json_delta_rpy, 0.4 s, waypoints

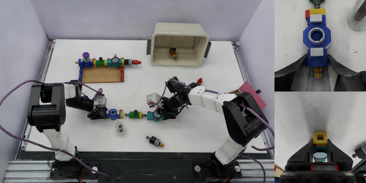R 250 -95 33, 0 50 -87, -100 1 0, 30. L 261 190 24, -3 -87 -50, -100 2 2, 30. Camera -184 49 954, 52 -1 -85, -1 -100 1

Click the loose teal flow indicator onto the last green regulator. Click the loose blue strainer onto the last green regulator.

{"right": {"position": {"x": 2.8, "y": 0.0, "z": 0.0}, "rotation": {"roll": -0.1, "pitch": -0.6, "yaw": -0.7}, "grip": 0.00}, "left": {"position": {"x": 0.7, "y": -4.3, "z": 2.0}, "rotation": {"roll": -0.1, "pitch": -0.6, "yaw": -0.5}, "grip": 0.00}}
